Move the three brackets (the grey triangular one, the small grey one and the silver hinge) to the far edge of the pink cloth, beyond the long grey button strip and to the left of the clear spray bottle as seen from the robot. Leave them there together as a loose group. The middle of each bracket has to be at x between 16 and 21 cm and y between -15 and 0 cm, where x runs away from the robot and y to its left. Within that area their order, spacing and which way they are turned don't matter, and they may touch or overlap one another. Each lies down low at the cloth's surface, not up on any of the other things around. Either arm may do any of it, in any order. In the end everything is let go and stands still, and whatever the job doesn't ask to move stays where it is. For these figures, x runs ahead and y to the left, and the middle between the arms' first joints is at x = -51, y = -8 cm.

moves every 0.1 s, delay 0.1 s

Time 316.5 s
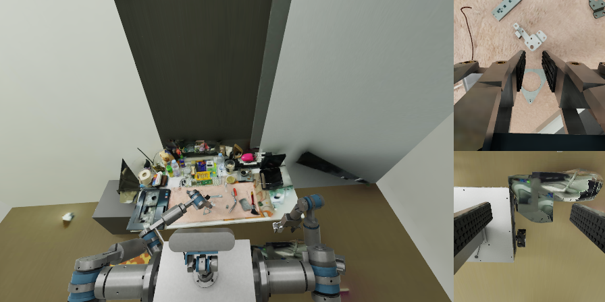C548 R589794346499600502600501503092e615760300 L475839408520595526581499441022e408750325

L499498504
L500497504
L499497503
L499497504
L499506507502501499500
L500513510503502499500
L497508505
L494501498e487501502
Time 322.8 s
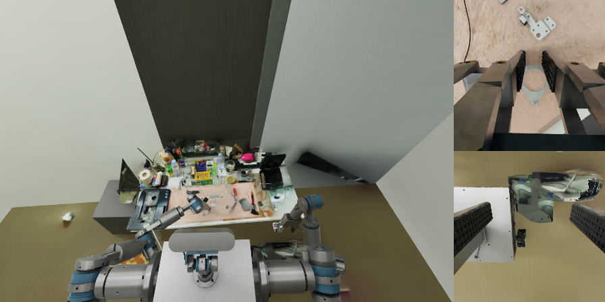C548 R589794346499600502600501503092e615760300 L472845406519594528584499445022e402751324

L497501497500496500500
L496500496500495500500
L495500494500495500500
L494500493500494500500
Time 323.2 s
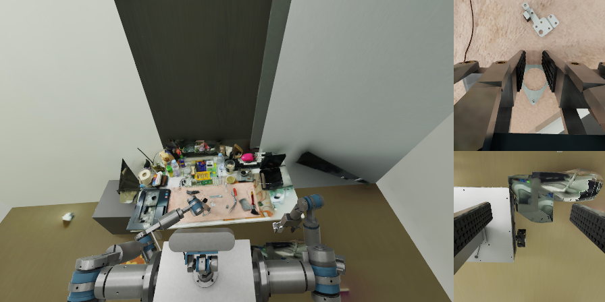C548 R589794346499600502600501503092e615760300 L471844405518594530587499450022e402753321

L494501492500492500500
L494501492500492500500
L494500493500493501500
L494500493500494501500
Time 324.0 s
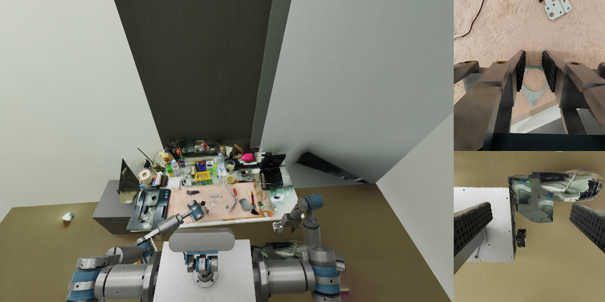C548 R589794346499600502600501503092e615760300 L467845400512594532594500465022e402757316

L498500497500497500500
L495500494500494499500
L494500491500491499500
L494501489500489500500
L493501488500489501500
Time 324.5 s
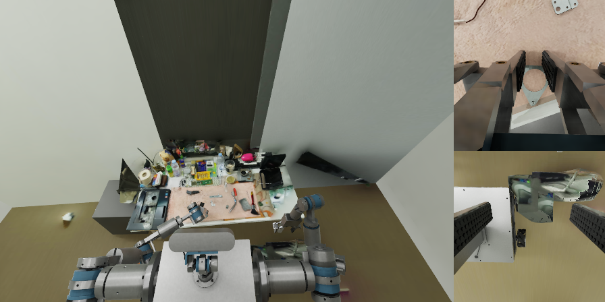C548 R589794346499600502600501503092e615760300 L465845397509594533597499475022e402759313

L493500488500489500500
L493500487500488500500
L494501486500488500500
L495500489500490500500
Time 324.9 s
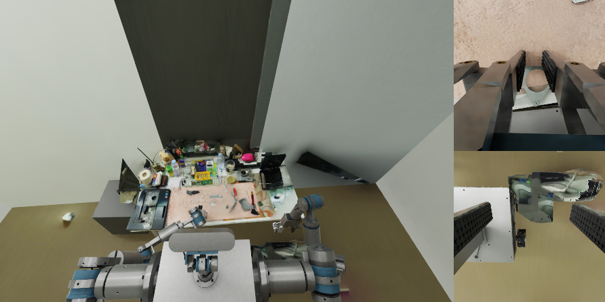C548 R589794346499600502600501503092e615760300 L462845392503594534600499494022e404762307

L496500491499492500500
L498490496499499502500
L499480501500506503500
L500487497499522507513e487494515
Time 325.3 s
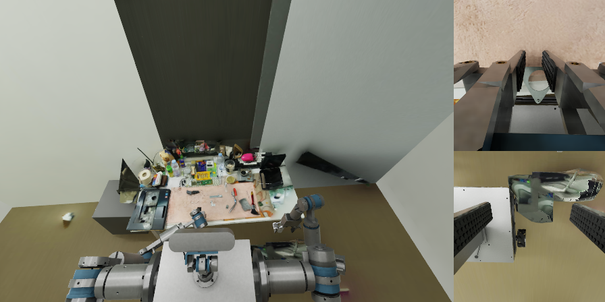C548 R589794346499600502600501503092e615760300 L461841389499594533600501498022e404762307

L500498491498537512513
L499501489497543514522
L499500489497545515515e491494511
L499500490498546515523e494497506
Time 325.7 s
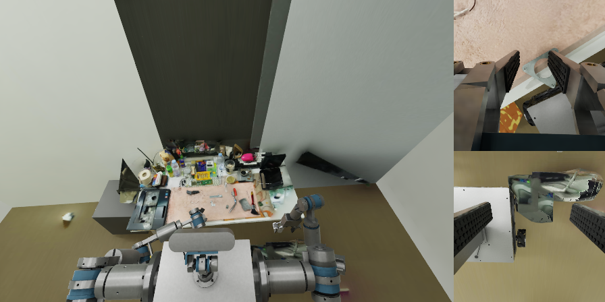C548 R589794346499600502600501503092e615760300 L461841385500596530582517445042e398760313

L500500488497546513516
L499500488497544512522
L499500490498542512514e494496506
L499507493498529508512e503504494
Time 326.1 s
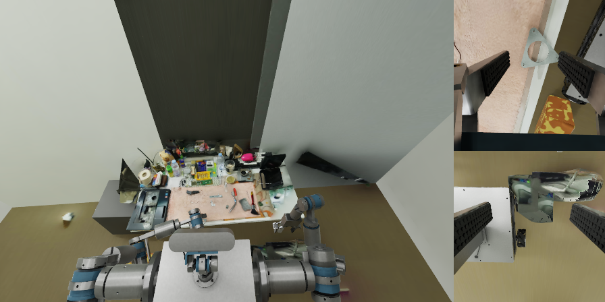C548 R589794346499600502600501503092e615760300 L460841380500597525522524405067e394757317

L500513497499514503506
L500509499500506501500
L500502500e503502496
Le504502496
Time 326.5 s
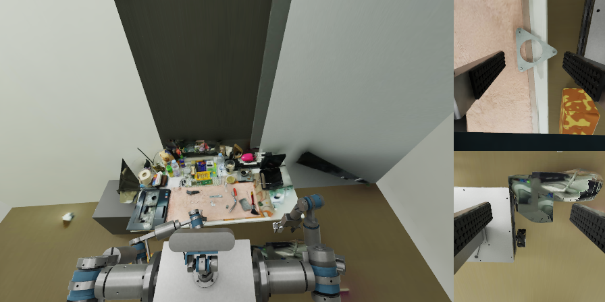C548 R589794346499600502600501503092e615760300 L460844379500597524500524403075e395758316

hold
hold
hold
L503507501500499500500
L506514501499498501500
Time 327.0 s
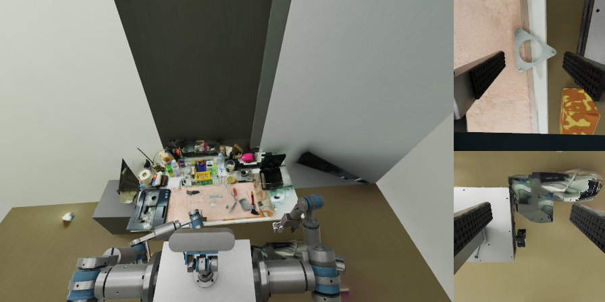C548 R589794346499600502600501503092e615760300 L461845379500597524500524403075e397759314

L504513500e517507486
L502508501e514510481
L501504500
hold
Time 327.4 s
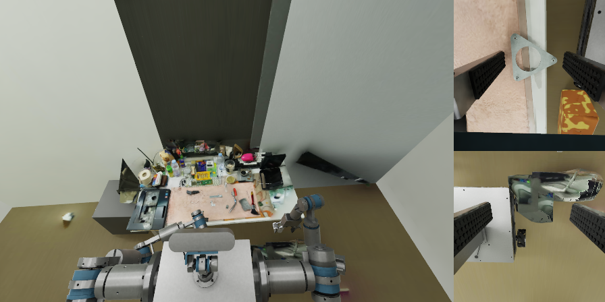C548 R589794346499600502600501503092e615760300 L462849379499597523501523403075e401760312

hold
hold
L501500500500500500495
L500500500500500500495
L500500500500500500495
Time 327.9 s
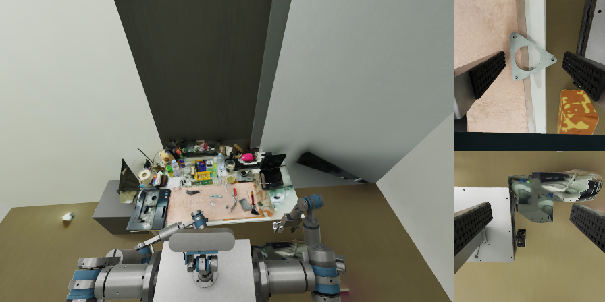C548 R589794346499600502600501503092e615760300 L462849379499597523502523403073e402761311

L500500500500500500493
L500500500500500500495
L500500500500500500493
L500500500500500500493
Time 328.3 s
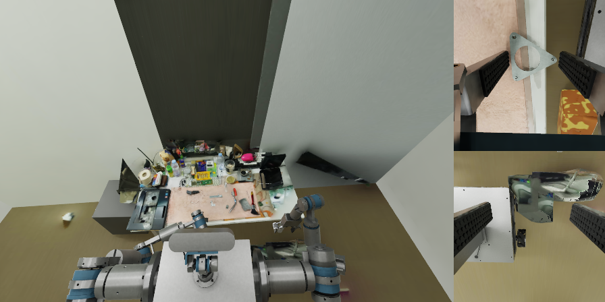C548 R589794346499600502600501503092e615760300 L462849379499597523502523403065e402761311

L500500500500500500493
L500500500500500500493
L500500500500500500493
L500500500500500500495
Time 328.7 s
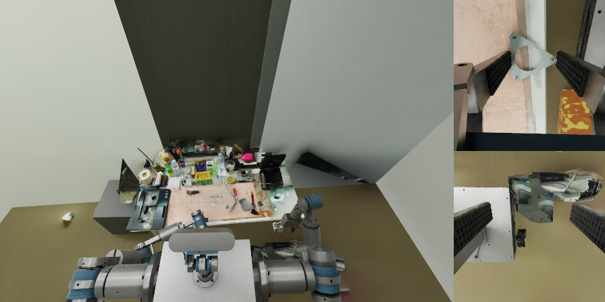C548 R589794346499600502600501503092e615760300 L462849379499597523502523403059e402761311

L500500500500500500495
L500495500500500500506
L500489500
L500484500e505504492
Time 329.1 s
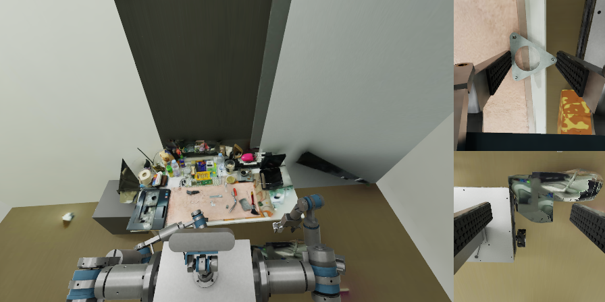C548 R589794346499600502600501503092e615760300 L462848379499597523502523403059e402761311

L500481500e507504491
L500489500
hold
hold
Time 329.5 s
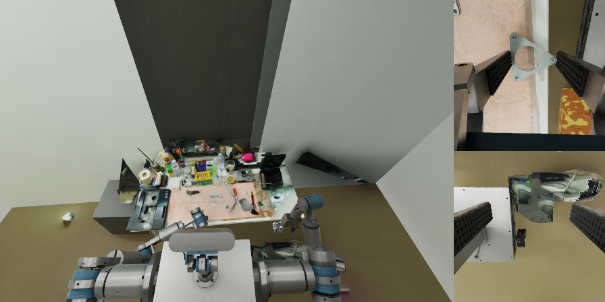C548 R589794346499600502600501503092e615760300 L462842379500597523502523403059e404761309

hold
L503492510502495497500
L506484520504490494500
L511482537505481489500
L515483551507475484500
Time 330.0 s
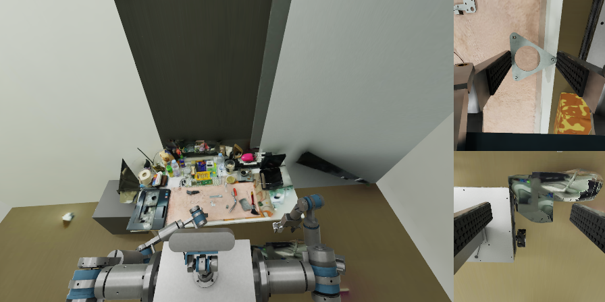C548 R589794346499600502600501503092e615760300 L464838385503596526515526405059e404761310

L517486557507473482500
L517490558506472481500e506490515
L517491558505473480500e502487519
L517490558504474479500
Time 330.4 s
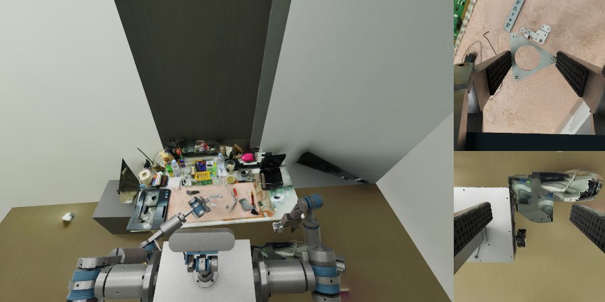C548 R589794346499600502600501503092e615760300 L470833410514590540560524424059e409758314

L517493556503477479500
L518497552503479480500e509482521
L518505543502485485500e507477526
L515513535501491491500
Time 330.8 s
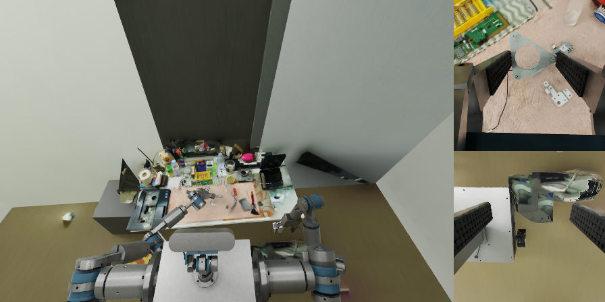C548 R589794346499600502600501503092e615760300 L477832433524582551587505451059e413751322

L511517524500495495500
L510515515
L505512508
L501509503e503486511
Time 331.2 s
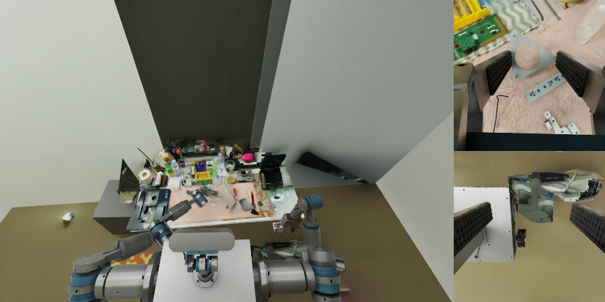C548 R589794346499600502600501503092e615760300 L481840442526581553590499457059e419740330

L501503502501500500514e498493507
L500500501501500500511
L500499501500500500508
hold
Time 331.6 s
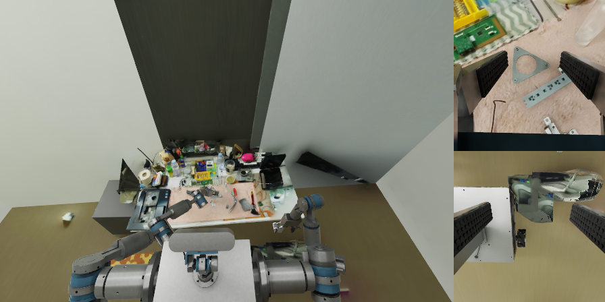C548 R589794346499600502600501503092e615760300 L481841443526580554590500457068e420737333

hold
hold
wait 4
L498488497
L496476493
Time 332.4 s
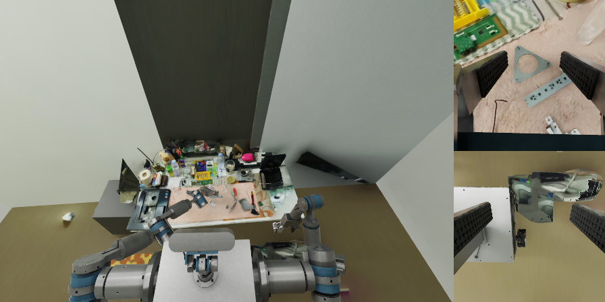C548 R589794346499600502600501503092e615760300 L482839443526580554590500457068e418738332

L490473478498507502500
L486473466496514505500
L488490463494525506500e455495513
L492508463493536508500e464478526
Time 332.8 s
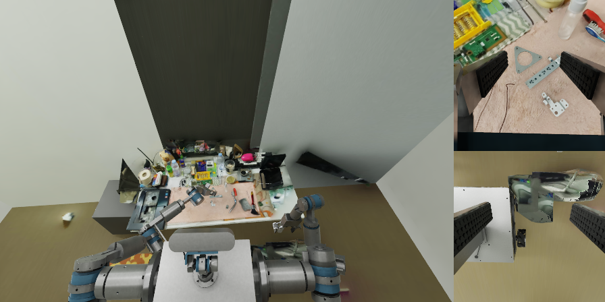C548 R589794346499600502600501503092e615760300 L479828433532583546581502441068e406746329

L495514464493537505500
L496514467494535502500
L502518481496520499500
L505524495498506499500
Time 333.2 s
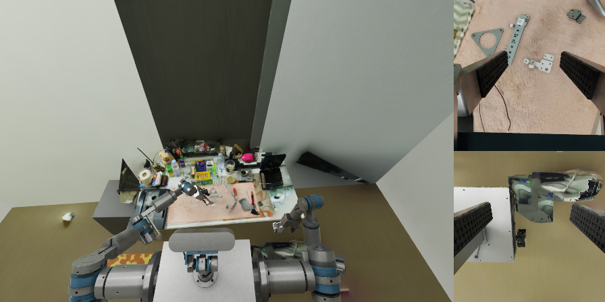C548 R589794346499600502600501503092e615760300 L477835419543588519539501408068e397738337

L504515498
L502502499
hold
hold
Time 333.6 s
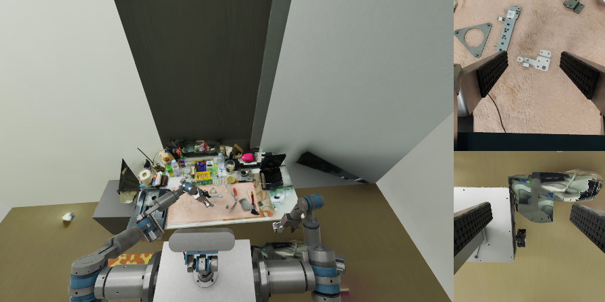C548 R589794346499600502600501503092e615760300 L478840417544589516535500406068e404734339

hold
L502507501502507500495
L505514501504513501495
L506513501502507500500
L505510500e529476507
L504503500
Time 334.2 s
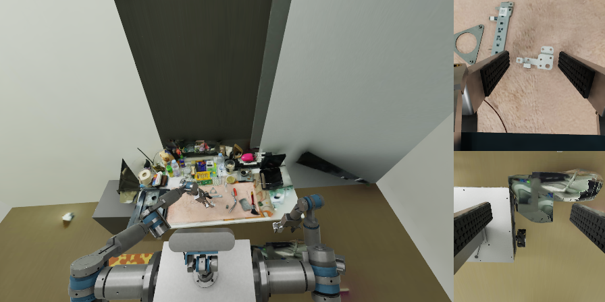C548 R589794346499600502600501503092e615760300 L479845417545588514524503403064e411729341

Le506498499
Le503503497
Le502504497
Le502503497
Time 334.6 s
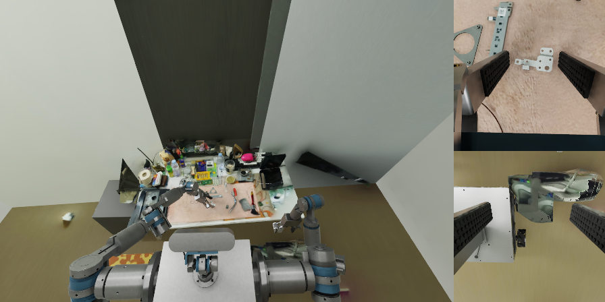C548 R589794346499600502600501503092e615760300 L480845418545588514524503403064e414725343

L500502500
L500504500
L500502500
hold
hold
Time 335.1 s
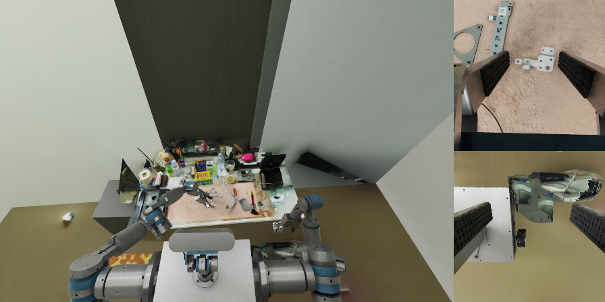C548 R589794346499600502600501503092e615760300 L480846418545588515525503403064e414725343

hold
L500500500500500500495
L500500500500500500495
L500500500500500500495
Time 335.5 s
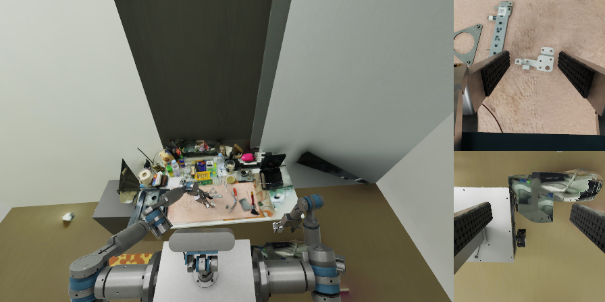C548 R589794346499600502600501503092e615760300 L480846418545588514524503403062e414725343

L500500500500500500493
L500500500500500500495
L500500501500500500493
L500500501500500500495
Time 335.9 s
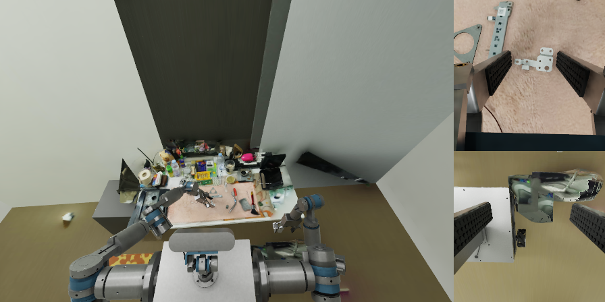C548 R589794346499600502600501503092e615760300 L480846417546588514524503403059e414725343

L500500501500500500495
L499495502501500500493
L499489501501500500495
L500484499500500500493
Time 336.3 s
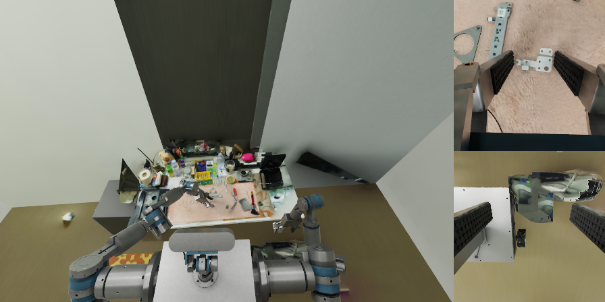C548 R589794346499600502600501503092e615760300 L480843419546588514524503403051e411726342

L498481499501500500493e462523493
L496492497501501501493e483514494
L497500499500500501493
L499501500500500500493
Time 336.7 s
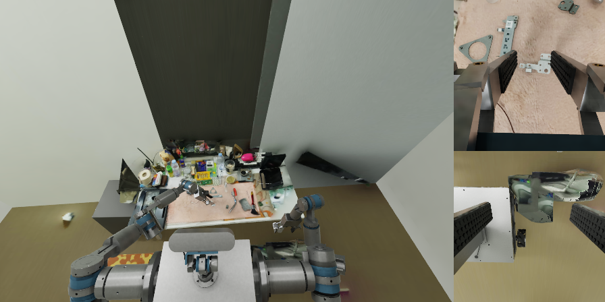C548 R589794346499600502600501503092e615760300 L479839418545588515524504403044e402731341

L501500500500500500493
L500500499500500500493
L500500499500500500493
L501499500500500500493
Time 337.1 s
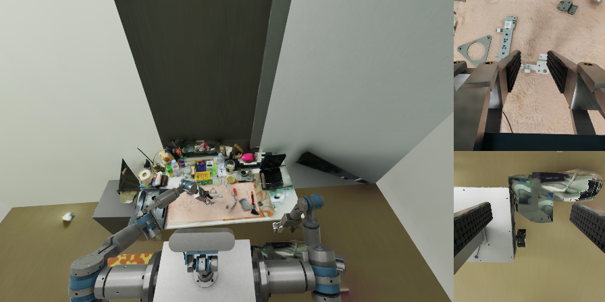C548 R589794346499600502600501503092e615760300 L480838418545588515524504403034e402731341

L500500500499499500493
L500500500500499500493
L500500500500500500493
L501500499500501499493
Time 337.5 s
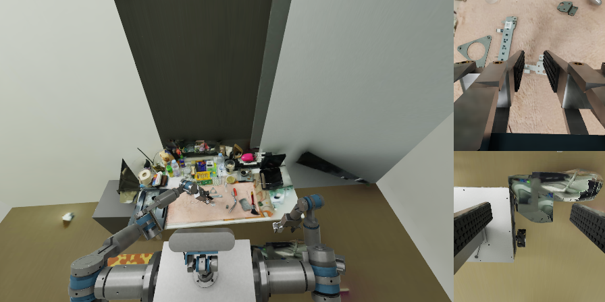C548 R589794346499600502600501503092e615760300 L480839418545588515524504403023e402732341

L500501499500500500493
L500500500500500500493
L501500500500500500493
L500500500500500500494
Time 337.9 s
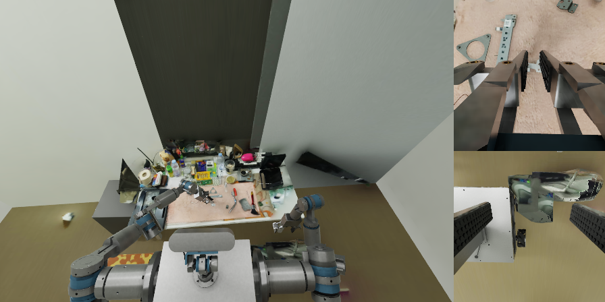C548 R589794346499600502600501503092e615760300 L479839418545588515524504403015e402732341

L500500500500500500495
L500500499499500500495
L500500499499500500495
L501499500500500500495
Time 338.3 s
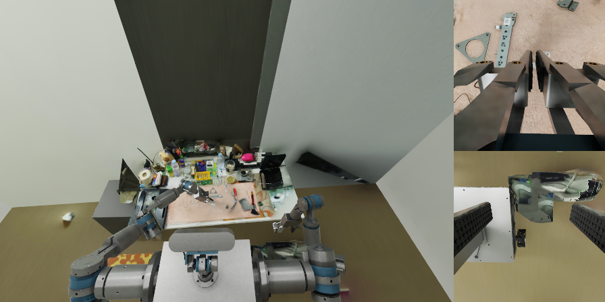C548 R589794346499600502600501503092e615760300 L479839418545588515524504403003e402731341

hold
hold
hold
L500500500500499500506
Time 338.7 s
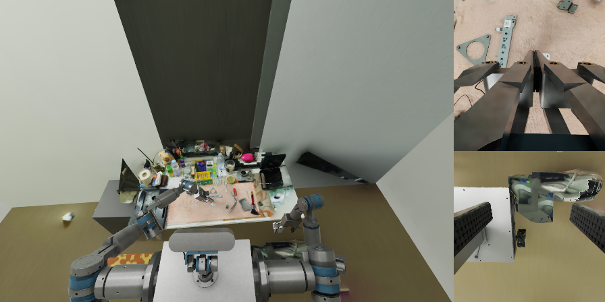C548 R589794346499600502600501503092e615760300 L480839418545588515524504403000e402731341

L500500500500499500540
L499501500500500500540
L499501500500500500540
L500500499500500500536
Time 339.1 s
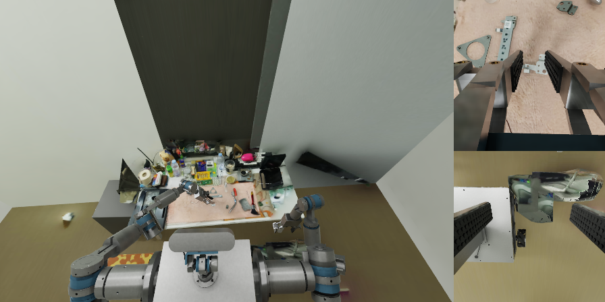C548 R589794346499600502600501503092e615760300 L480839418545588515525504403036e402731341

L500500500500500500523
L500500500500500500511
hold
hold
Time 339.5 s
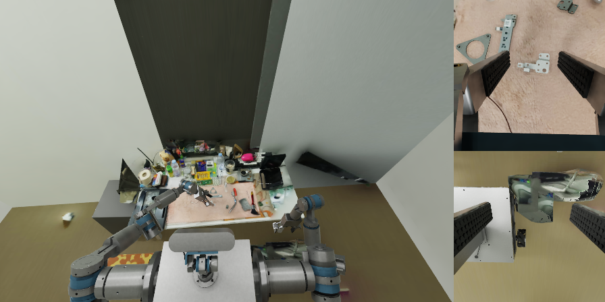C548 R589794346499600502600501503092e615760300 L480839418545588515525504403063e402732341

hold
L500509500
L499519500
L501515500
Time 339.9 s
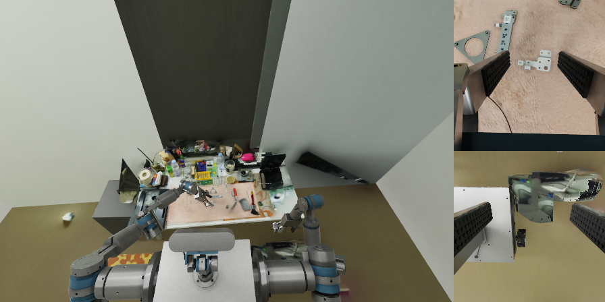C548 R589794346499600502600501503092e615760300 L479842418545588515524504403063e404731341

L503510500e531481504
L502505501e523484504
L501498503e513496498
Le508502496
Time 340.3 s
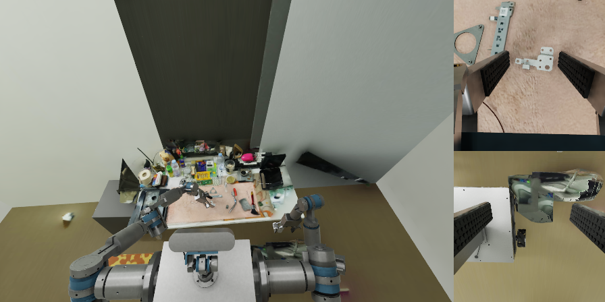C548 R589794346499600502600501503092e615760300 L480845418545588515525504403064e411726343

Le510501496
Le511501496
Le511501496
Le511502496
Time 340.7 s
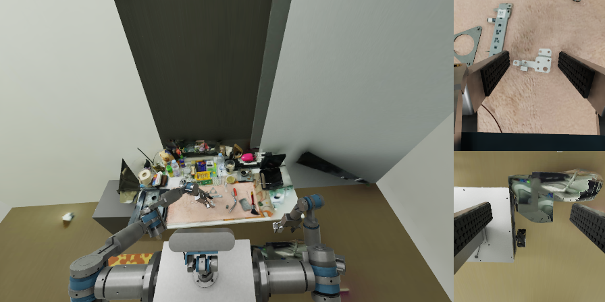C548 R589794346499600502600501503092e615760300 L480845417545588515524504403064e410726343

Le511502495
Le511502495
hold
L499501500
L499501500500500500495
L500500500500500500495
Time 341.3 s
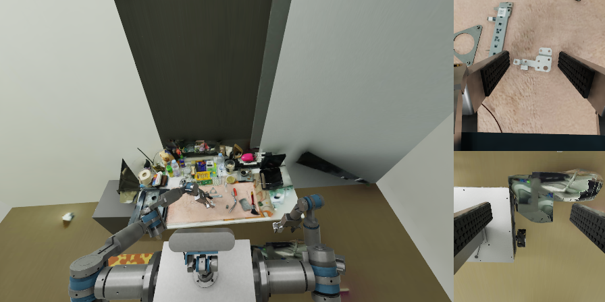C548 R589794346499600502600501503092e615760300 L480846417545588515525504403064e410726343

L500500500500500500493
L500500500500500500493
L500500500500500500495
L500500501500500500493
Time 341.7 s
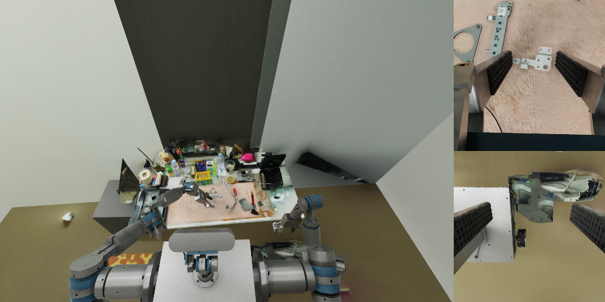C548 R589794346499600502600501503092e615760300 L480846417545588515525503403057e410726343

L500500500500500500493
L500500500500500500495e495505498
L500500500500500500493e496505498
L500501499500500500495
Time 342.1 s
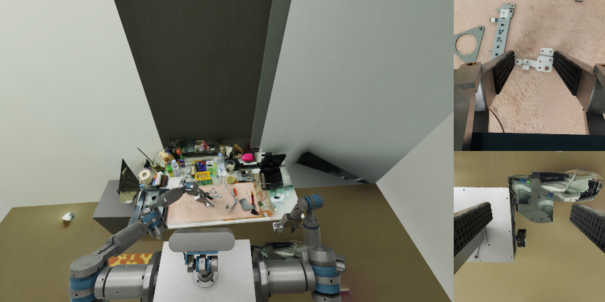C548 R589794346499600502600501503092e615760300 L480845418545588515525504403051e410726343

L500501499500500500495
L500500500500500500506
hold
hold
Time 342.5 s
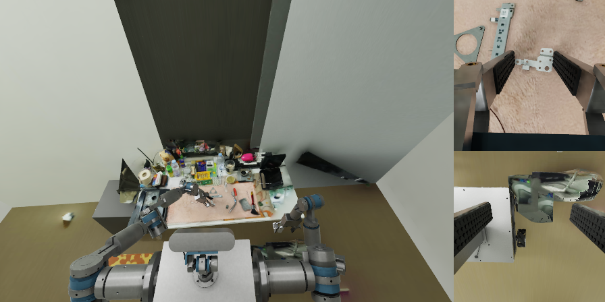C548 R589794346499600502600501503092e615760300 L480845418545588515525504403051e408727343

hold
L499495499
L499490499
L497487499
L499482500
L499489500e493509495
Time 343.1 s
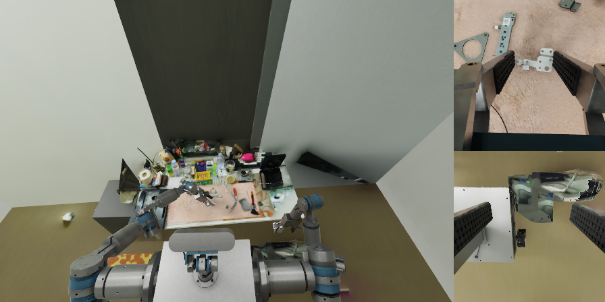C548 R589794346499600502600501503092e615760300 L480840418546588515525503403051e403729343

L498498501e500510494
hold
hold
hold
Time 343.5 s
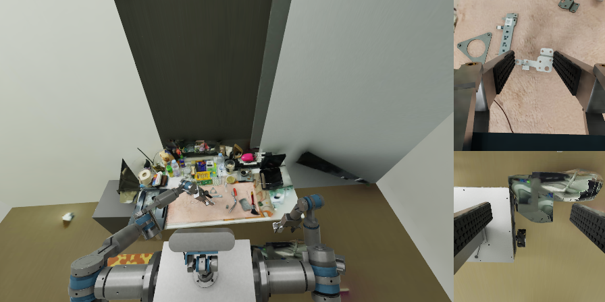C548 R589794346499600502600501503092e615760300 L479839418545588515525504403051e400732341

hold
L495490506500491501500
L490480512499482501500
L482485518501472500500
L475492526501462500500e490532477
L474497529503460497500e504538470
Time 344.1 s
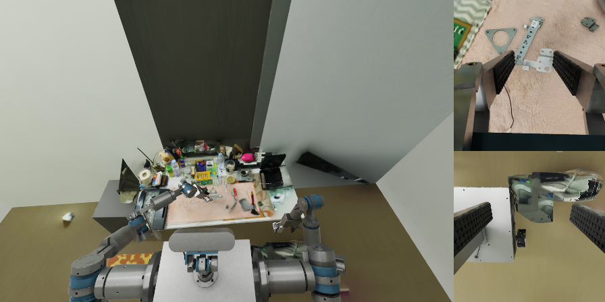C548 R589794346499600502600501503092e615760300 L472832426534588532564503423051e394736338

L478500529505461494500
L493509532504473496500
L506517535503484497500
L510517526502492497500
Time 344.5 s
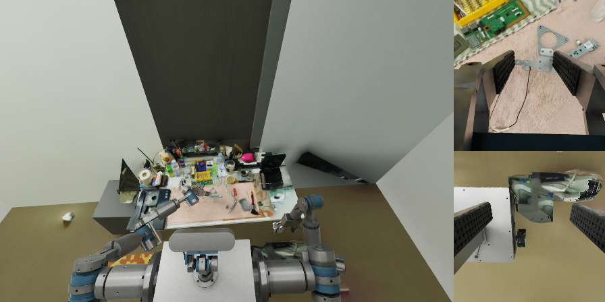C548 R589794346499600502600501503092e615760300 L467836440522584549591500459051e402743332

L507520515
L506513509
L503508504
L501505501500500500514
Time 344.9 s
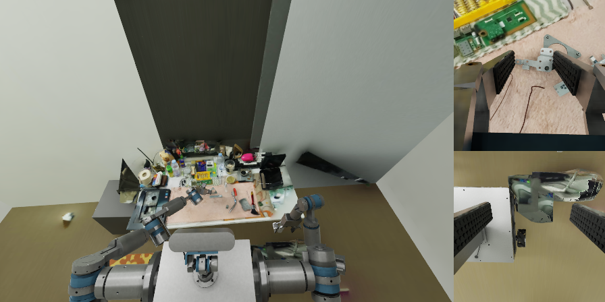C548 R589794346499600502600501503092e615760300 L469842444522583551592500461051e413737336

L500500501500500500511
L500499501500500500508
hold
hold
